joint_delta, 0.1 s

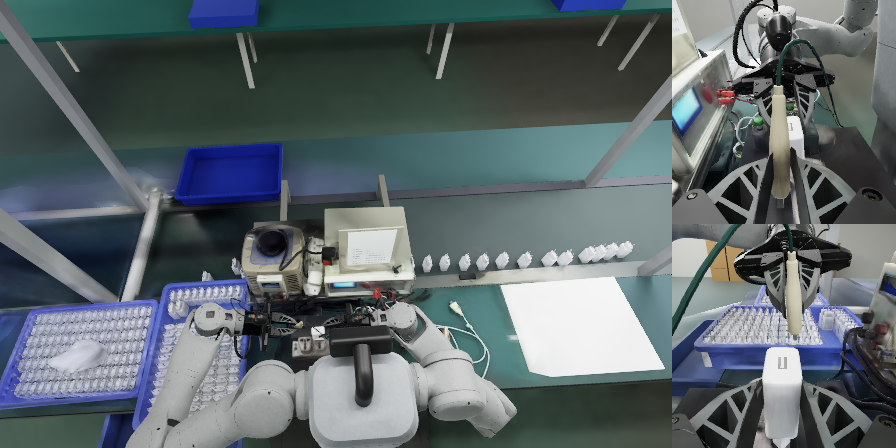R joints -99 -55 64 -130 13 21 53, 216 92 211, 0 97 -25, 100 0 0, 23. L joints 134 -28 -120 -120 -43 -5 -76, 226 157 244, -1 -94 -34, -100 4 -9, 14. Camera -143 47 1303, 57 -2 -82, -6 -100 -2

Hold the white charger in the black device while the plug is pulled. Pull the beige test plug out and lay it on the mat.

R506498507482506526502477 L523563440531596482465486
